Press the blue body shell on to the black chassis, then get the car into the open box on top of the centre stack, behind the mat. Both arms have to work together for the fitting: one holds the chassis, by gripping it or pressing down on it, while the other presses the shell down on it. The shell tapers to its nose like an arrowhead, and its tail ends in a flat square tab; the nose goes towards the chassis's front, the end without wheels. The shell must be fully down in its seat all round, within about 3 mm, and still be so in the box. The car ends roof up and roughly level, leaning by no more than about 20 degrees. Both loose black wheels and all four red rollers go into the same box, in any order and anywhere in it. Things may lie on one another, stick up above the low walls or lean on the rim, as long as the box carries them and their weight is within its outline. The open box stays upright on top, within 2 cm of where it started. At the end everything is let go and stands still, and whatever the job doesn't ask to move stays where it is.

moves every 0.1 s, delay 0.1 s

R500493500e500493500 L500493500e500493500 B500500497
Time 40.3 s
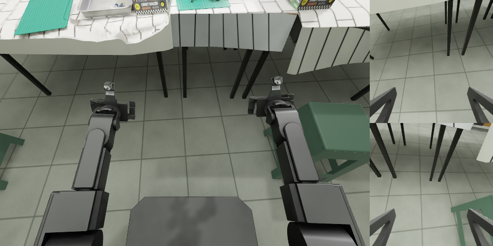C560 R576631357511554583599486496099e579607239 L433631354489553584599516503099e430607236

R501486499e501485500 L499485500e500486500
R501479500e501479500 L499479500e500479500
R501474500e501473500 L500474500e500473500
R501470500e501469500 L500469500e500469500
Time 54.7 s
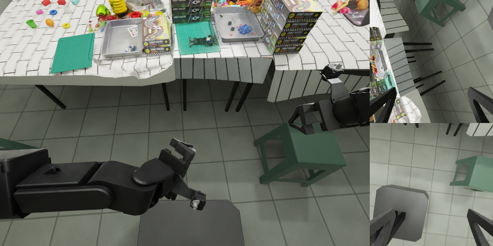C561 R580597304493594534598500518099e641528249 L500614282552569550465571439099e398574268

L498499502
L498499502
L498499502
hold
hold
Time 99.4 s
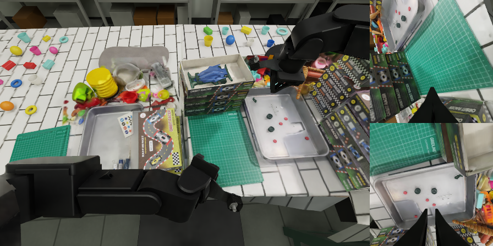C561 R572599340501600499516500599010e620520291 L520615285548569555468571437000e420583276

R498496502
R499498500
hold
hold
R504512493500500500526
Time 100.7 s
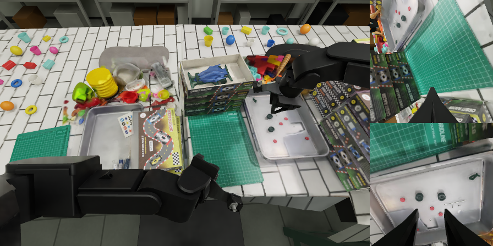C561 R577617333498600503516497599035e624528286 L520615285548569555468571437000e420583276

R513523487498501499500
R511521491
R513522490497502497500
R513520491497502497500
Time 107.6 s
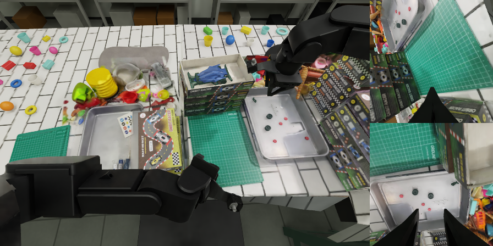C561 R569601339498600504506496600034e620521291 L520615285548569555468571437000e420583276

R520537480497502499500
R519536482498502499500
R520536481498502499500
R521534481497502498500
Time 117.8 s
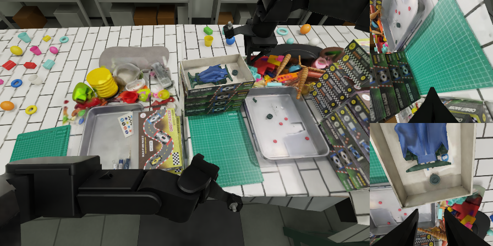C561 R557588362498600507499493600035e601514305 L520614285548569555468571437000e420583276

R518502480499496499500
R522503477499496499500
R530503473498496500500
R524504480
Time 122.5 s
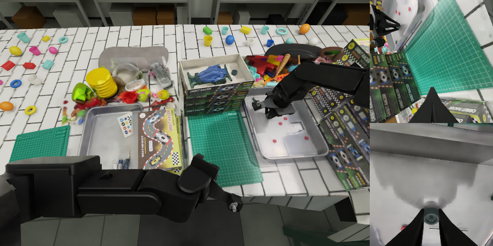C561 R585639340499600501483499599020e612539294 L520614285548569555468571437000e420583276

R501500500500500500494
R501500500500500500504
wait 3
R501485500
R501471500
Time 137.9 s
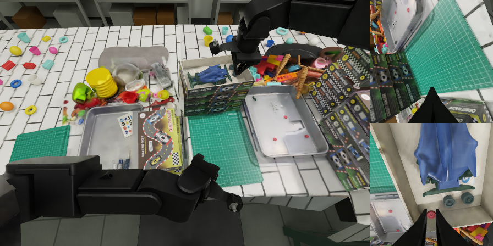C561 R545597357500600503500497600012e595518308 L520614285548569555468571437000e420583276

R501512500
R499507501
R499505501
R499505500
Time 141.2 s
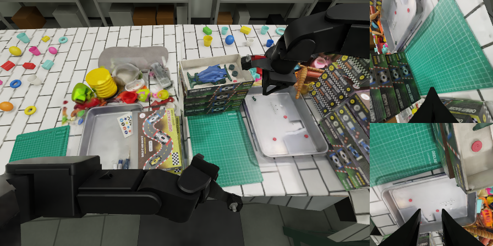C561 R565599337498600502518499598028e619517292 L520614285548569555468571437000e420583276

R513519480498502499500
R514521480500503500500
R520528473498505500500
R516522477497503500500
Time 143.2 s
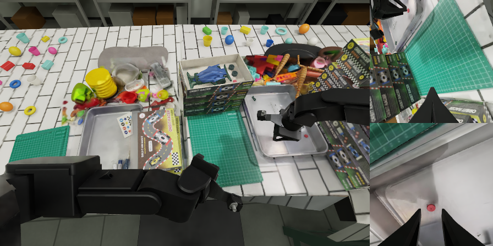C561 R584636316498600498535502594028e627533281 L520614285548569555468571437000e420583276

R502511498
R501510498
R501507499
R501504499
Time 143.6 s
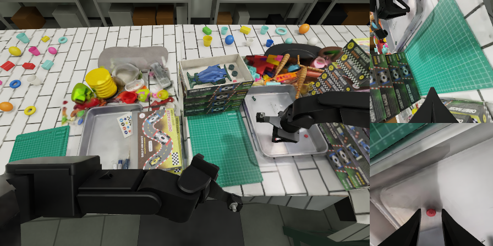C561 R584639316498600498535502594028e626535281 L520614285548569555468571437000e420583276

R502503499
R502503499
R502503499
R501503499
R500503498
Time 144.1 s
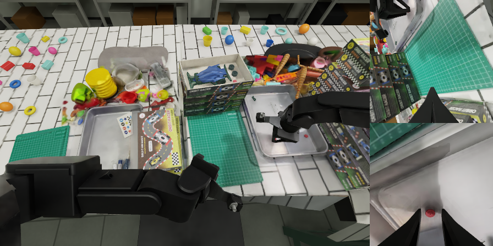C561 R585639316498600498535502594028e626535281 L520614285548569555468571437000e420583276

R500502499
hold
hold
R500501499500500500479
R500501499500500500479
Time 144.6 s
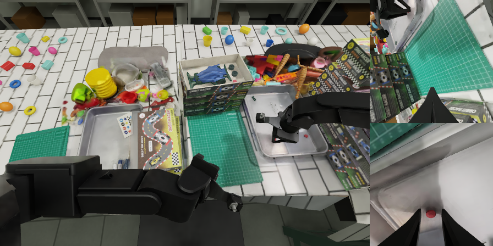C561 R585640316499600498535502594022e625535282 L520614285548569555468571437000e420583276

R500501498500500500491
hold
R499501498
R500501498
R500501498500500500504
R499501498
R500501498
R499501498
R499501498
R499501498
R499501498
R500501498
R500486498
R499471498
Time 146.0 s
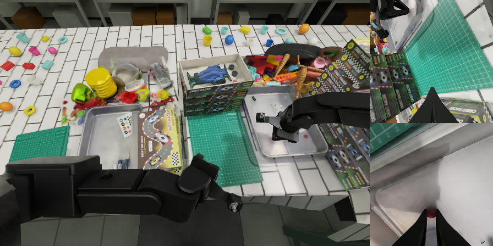C561 R585640316499600498535502594012e626535281 L520614285548569555468571437000e420583276

R494457504
R492450514502500502500
R481449526503496503500
R474449533504492503500
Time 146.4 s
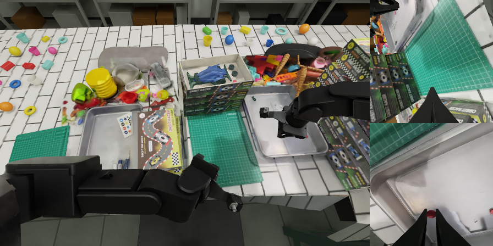C561 R584628315501600495534505594012e628529280 L520614285548569555468571437000e420583276

R469448539505492502500
R463448541505491503500
R465449541504491503500
R471450542504493502500
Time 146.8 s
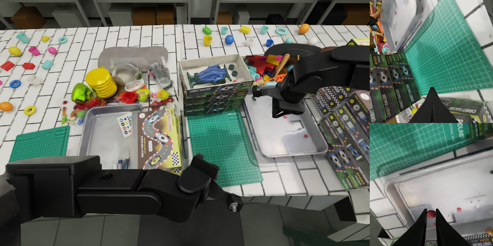C561 R573611326500600496521504598012e624522287 L520614285548569555468571437000e420583276

R473451544504494501500
R472450544504493501500
R473462542504495501500
R476474540504497501500
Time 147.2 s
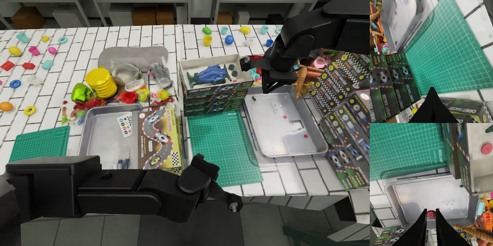C561 R562595339500600497509503600012e615515296 L520614285548569555468571437000e420583276

R478482535503497501500
R486485525
R486494525502500502500
R484504527502498502500
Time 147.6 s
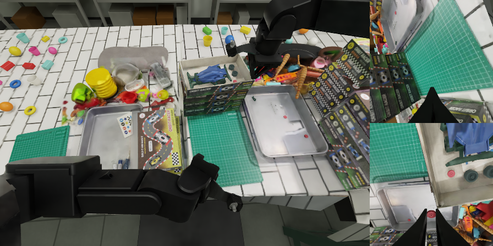C561 R555592349501600498503502600012e604514303 L520614285548569555468571437000e420583276

R483509529503499500500
R487507517
R497508509
R501509506
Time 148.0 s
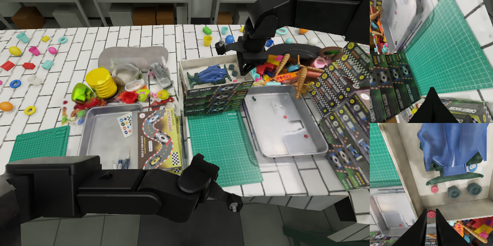C561 R549596356501600500500500600012e596516308 L520614285548569555468571437000e420583276

R500511504
R497509503
R497504505
R498501505
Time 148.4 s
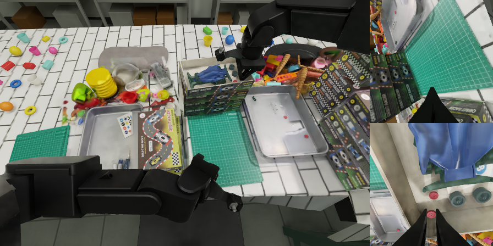C561 R550602356501600500501500600012e595519308 L520614285548569555468571437000e420583276

R498501505
R498502504
R497503504
R498501504
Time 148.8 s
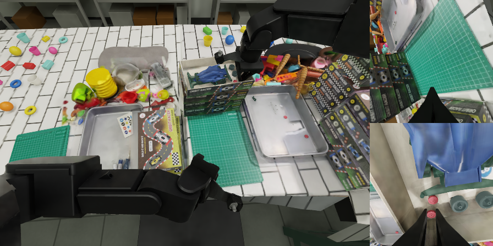C561 R550605357501600500501500600012e594521309 L520614285548569555468571437000e420583276

R498498504
R498495505
R498494505
R498494505
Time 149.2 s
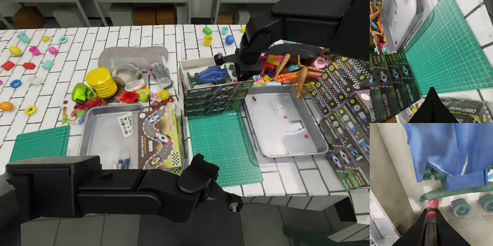C561 R550606357501600500501500600012e594522309 L520614285548569555468571437000e420583276

R498495504
R499496503
R499497502
hold
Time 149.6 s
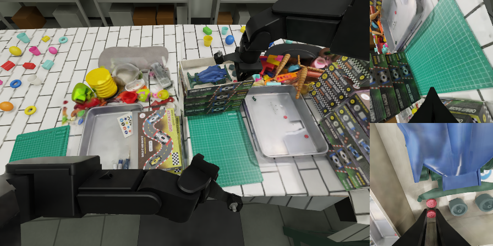C561 R550606357500600500501500600012e594522309 L520614285548569555468571437000e420583276

hold
R500498500500499500518
R500497500500499500518
R500491501500500500511
R500485501
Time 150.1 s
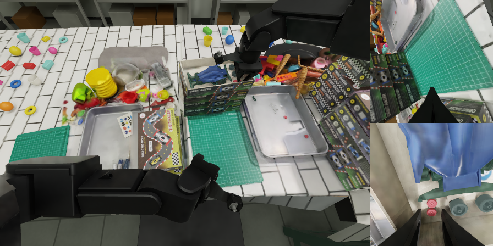C561 R550605357501600500501500600028e594520309 L520614285548569555468571437000e420583276

R501467500
R504453498
R514460495502505502500
R522476493502512502500
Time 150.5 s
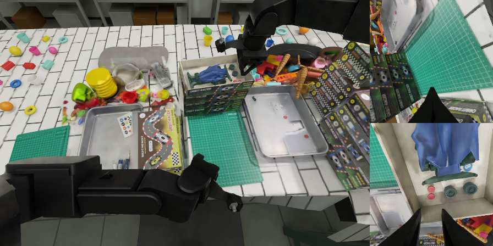C561 R550593358500600501503499600028e597515307 L520614285548569555468571437000e420583276

R530494484499515502500
R531502481499515502500
R532509480500516503500
R532515479499517503500
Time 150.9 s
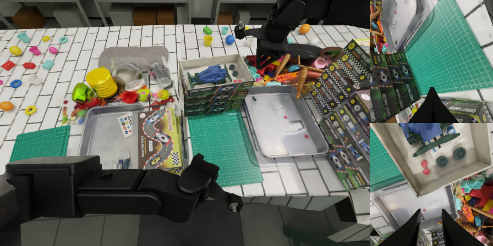C561 R562588356498600504528496596028e609512301 L520614285548569555468571437000e420583276

R518513482498509502500
R511512485499508502500
R511513488500513503500
R520521483499516503500
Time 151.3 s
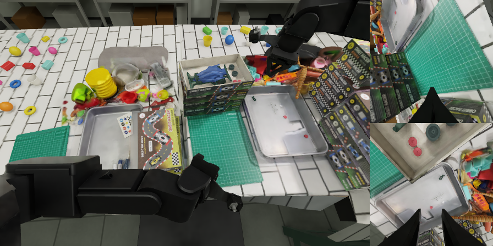C561 R570593353497600506546496589028e617515294 L520614285548569555468571437000e420583276

R525527482498518503500
R523526482499517503500
R521525483499516503500
R521524483499516503500
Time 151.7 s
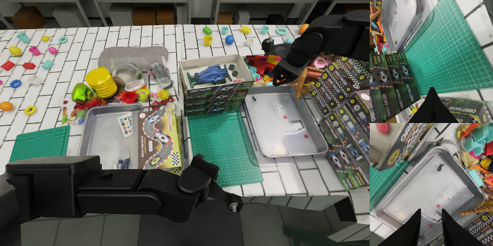C561 R580602350495600508568497573028e622519289 L520614285548569555468571437000e420583276

R522525484499517502500
R522525483499517503500
R522524483499517503500
R523524484499517502500
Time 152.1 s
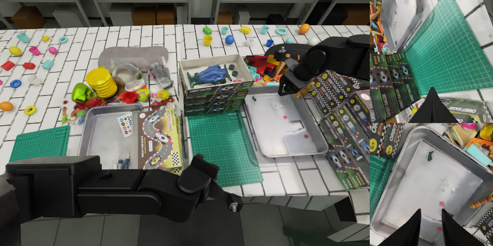C561 R589612347495599511585499553028e626524284 L520614285548569555468571437000e420583276

R522524485499517503500
R522524486500518503500
R526523487500519501500
R524527488499515501500
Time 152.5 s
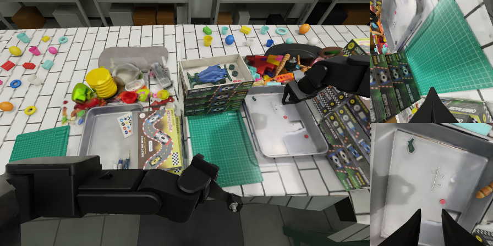C561 R596621343494599514595502530028e628529280 L520614285548569555468571437000e420583276

R518528491499509501500
R514523492498506500500
R507519495499503500500
R500518498
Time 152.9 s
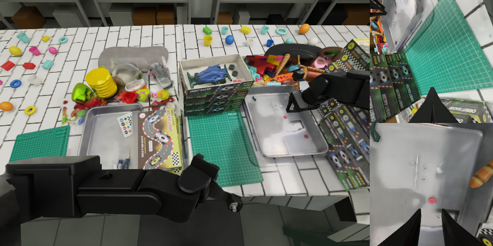C561 R603630340496599515598502518028e629533278 L520614285548569555468571437000e420583276

R499518496
R501516496
R502513497
R501511496
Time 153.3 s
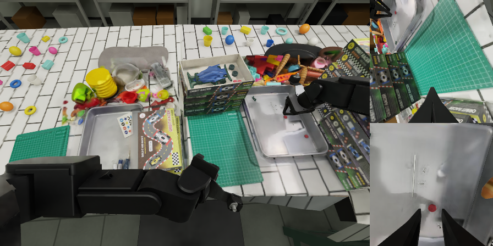C561 R602635341495599515598502518028e627536279 L520614285548569555468571437000e420583276

R501511495
R501511495
R501512496
R500510495
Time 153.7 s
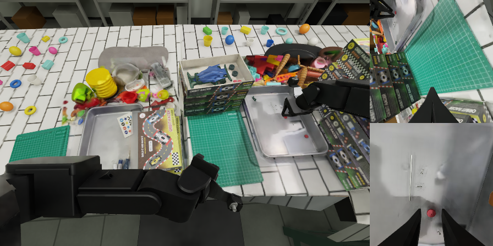C561 R603638341495599515598502517028e626538280 L520614285548569555468571437000e420583276

R501507495
R501505495
R501504495
R500504495
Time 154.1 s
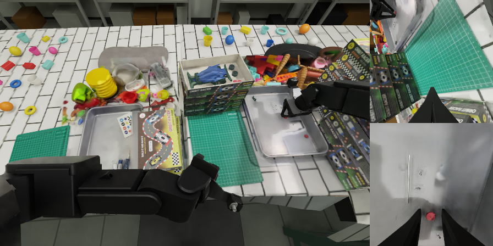C561 R603639341495599515598502517028e625539280 L520614285548569555468571437000e420583276

R499504495
R500503496
R500502497
R500501498
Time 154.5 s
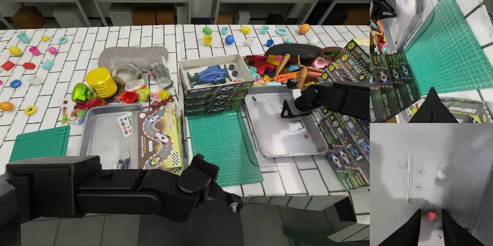C561 R603640340495599515599502517028e625539280 L520614285548569555468571437000e420583276

R500501498
hold
R500501498
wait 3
R500501498499500500479
R500501498499500500479
R498501499500500501491
hold
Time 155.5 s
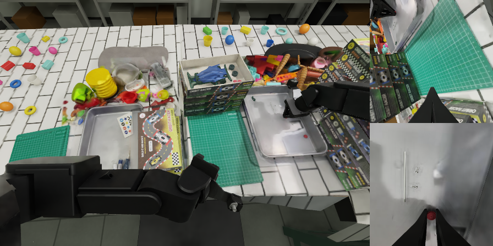C561 R603640340495599515599502517012e625539280 L520614285548569555468571437000e420583276

R499501498
R499501498
R499501498499500500504
R499501498
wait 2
R499486499
R499472499
R494458505
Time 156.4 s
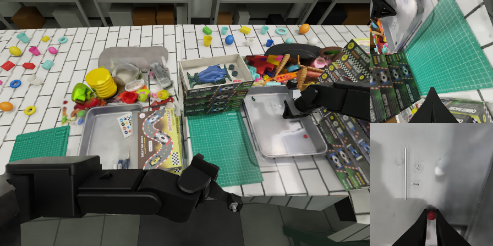C561 R602639338495599512599503516012e626538280 L520614285548569555468571437000e420583276

R494450513504500500500
R487457515504492501500
R484468512502485501500
R485470513502484498500
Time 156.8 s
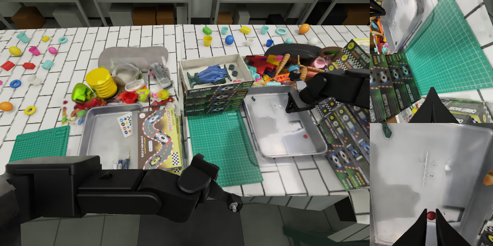C561 R598627339493599511597504524012e629532278 L520614285548569555468571437000e420583276

R481468515502483497500
R474466517503481499500
R470467518503481499500
R471468517502481498500
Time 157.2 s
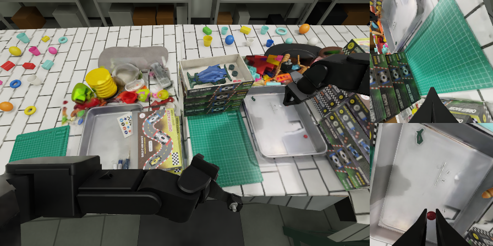C561 R590617342494600507587502549012e627526282 L520614285548569555468571437000e420583276

R471467516502481499500
R473466517503482499500
R474467517503482498500
R473467517502481498500
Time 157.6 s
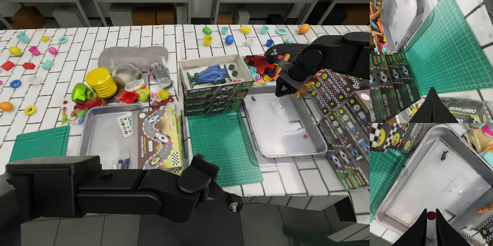C561 R581608344493600505573502568012e624523287 L520614285548569555468571437000e420583276

R473467517502481498500
R477467520503483497500
R481468520503484497500
R483472519503484498500
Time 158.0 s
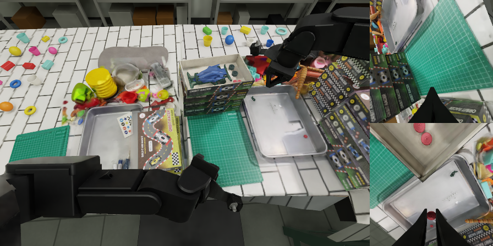C561 R569599347494600501550502586012e618518293 L520614285548569555468571437000e420583276

R485475518503484498500
R481479519503485497500
R474480522503486497500
R478483519503491498500
